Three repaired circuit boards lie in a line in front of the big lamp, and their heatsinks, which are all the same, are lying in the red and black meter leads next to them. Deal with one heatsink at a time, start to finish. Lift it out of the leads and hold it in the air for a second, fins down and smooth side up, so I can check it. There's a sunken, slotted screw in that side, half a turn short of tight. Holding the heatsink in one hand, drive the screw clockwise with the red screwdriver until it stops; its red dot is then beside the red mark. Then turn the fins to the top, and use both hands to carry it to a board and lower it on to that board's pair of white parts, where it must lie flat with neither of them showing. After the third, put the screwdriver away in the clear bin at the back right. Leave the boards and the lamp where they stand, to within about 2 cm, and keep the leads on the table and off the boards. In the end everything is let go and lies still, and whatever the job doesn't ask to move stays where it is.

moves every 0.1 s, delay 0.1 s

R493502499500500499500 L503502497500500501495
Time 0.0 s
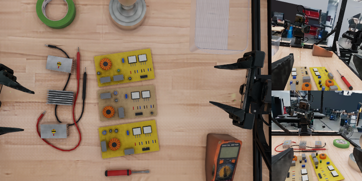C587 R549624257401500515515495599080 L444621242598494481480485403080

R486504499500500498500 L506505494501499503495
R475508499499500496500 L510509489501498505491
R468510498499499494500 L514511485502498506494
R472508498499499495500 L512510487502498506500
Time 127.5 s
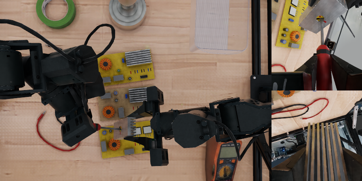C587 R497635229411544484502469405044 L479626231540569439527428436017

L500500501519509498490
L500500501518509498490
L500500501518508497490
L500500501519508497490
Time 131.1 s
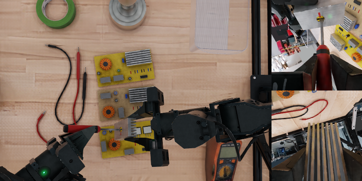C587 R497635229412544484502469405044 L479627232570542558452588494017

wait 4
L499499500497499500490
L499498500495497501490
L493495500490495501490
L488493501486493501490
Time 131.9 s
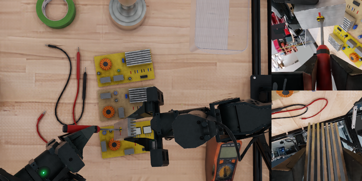C587 R497634229411543484502469405044 L478626232567546557452587486017

L484496495484493500490
R501502500 L485498486484493499490
L491505475485493497490
L497511468486493495490
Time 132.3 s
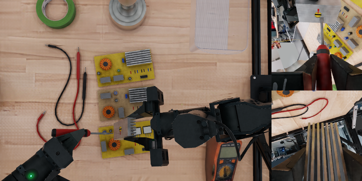C587 R497635229411544484502469405044 L473625227562557553456582463017

L500512472489495495490
L501511472489495495490
L502512469487494495490
L501512470488494495490
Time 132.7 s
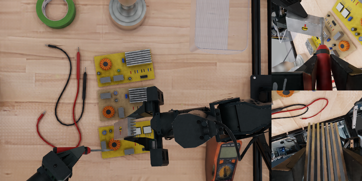C587 R497635229411544484502469405044 L473630215562561549466577446017

L501512471489495496490
L501512468488495495490
L500512470488495495490
R500499500486506497490 L502515472487494495490
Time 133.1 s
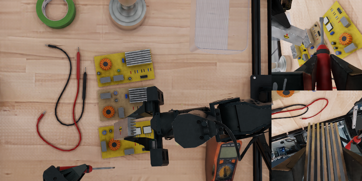C587 R497635229411544484502469405044 L473635203563564543476569432017

R500500499471513494490 L504519471485493494490
R500499500477510495490 L503514480489495496490
R500498500471513495490 L505517487489494495490
R500499500460518493490 L510523491486493494490
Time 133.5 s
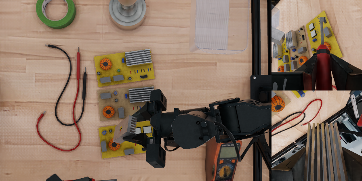C587 R497635229412545484485442420044 L474641195564566539486560421017

R499499500450523491490 L512530491483492493490
R500500499450522490490 L512529492483492492490
R500499500451522491490 L511530492483492492490
R500499500450522491490 L511530492482491493490
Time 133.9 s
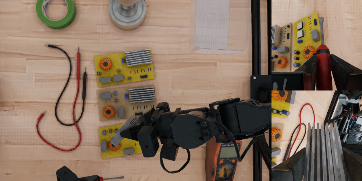C587 R497635229412545484456411487044 L479654192567567530502539408017

R500499500450522491490 L512529492482491493490
R500498499450522491490 L511530492483492493490
R500499500450523491490 L509530493483492493490
R499499500450523491490 L506530495484492493490
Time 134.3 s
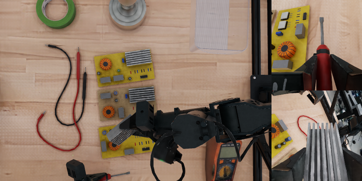C587 R497635229412545484455434560044 L483666189571567522516516403017

R500500501456520492490 L503526497487494494490
R500499500461517493490 L501522499491496496490
R500500498478510496490 L500513499495498498490
R499501497492504498490 L500506500
